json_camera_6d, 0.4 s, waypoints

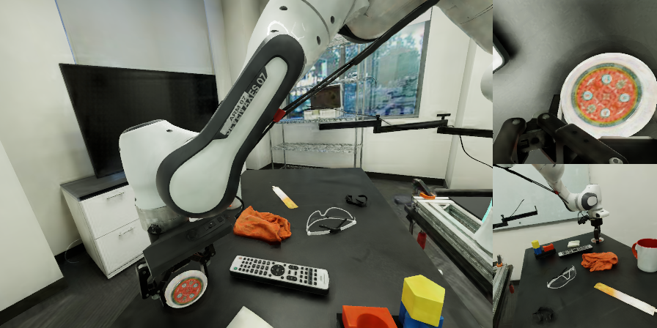R -128 265 418, 12 95 29, -76 27 -59, 88. Camera 360, -12 -95 -28
{"arm": {"position": [-0.128, 0.265, 0.418], "rotation": [0.637, 0.149, -0.757, -0.762, 0.272, -0.588], "gripper": 0.088}}

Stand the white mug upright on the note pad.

{"arm": {"position": [-0.137, 0.242, 0.421], "rotation": [0.636, 0.144, -0.758, -0.762, 0.269, -0.589], "gripper": 0.088}}
